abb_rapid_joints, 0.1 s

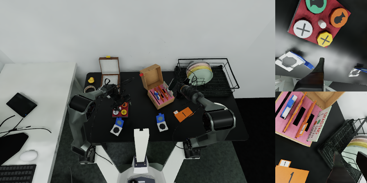R joints 7 86 -41 -30 12 -25, 367 -281 211, 63 -3 -78, 66 -52 55, 29. L joints -25 111 -62 -26 44 -36, 287 87 122, -8 -31 -95, 45 -86 24, 76. Camera -167 10 1078, 51 -2 -86, -5 -100 -1
T_ROB_R: MoveAbsJ [7.1,85.7,-41.4,-30.2,11.6,-24.6], vmax, fine, tool0;
T_ROB_R: g_MoveTo 29.5;
T_ROB_L: MoveAbsJ [-25.2,111.2,-61.6,-25.9,43.8,-36.0], vmax, fine, tool0;
T_ROB_L: g_MoveTo 76.4;

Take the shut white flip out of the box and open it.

T_ROB_R: MoveAbsJ [10.2,88.2,-48.0,-22.0,22.7,-41.9], vmax, fine, tool0;
T_ROB_R: g_MoveTo 30.3;
T_ROB_L: MoveAbsJ [-22.9,109.3,-62.3,-36.5,48.6,-38.4], vmax, fine, tool0;
T_ROB_L: g_MoveTo 77.7;
